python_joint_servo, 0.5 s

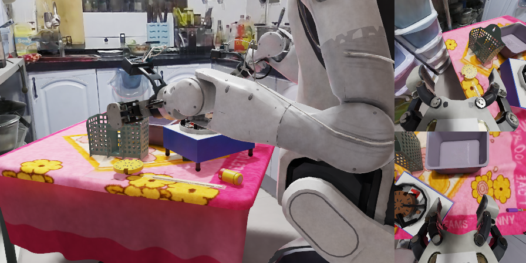R joints -92 -79 88 -127 -79 -2 79, 453 -206 177, 72 14 -67, 20 -98 1, 85. L joints 112 -79 -89 -121 79 -2 -26, 454 247 193, 95 -13 -29, -13 -99 0, 126. Camera -159 890 395, 52 -81 -28, -84 -54 0
right.servo_j([-1.598, -1.382, 1.531, -2.214, -1.376, -0.038, 1.378])
right.gripper.move(0.085)
left.servo_j([1.960, -1.387, -1.554, -2.118, 1.371, -0.034, -0.455])
left.gripper.move(0.126)

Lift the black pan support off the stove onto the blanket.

right.servo_j([-1.303, -0.957, 1.107, -2.245, -1.059, 0.348, 1.530])
right.gripper.move(0.038)
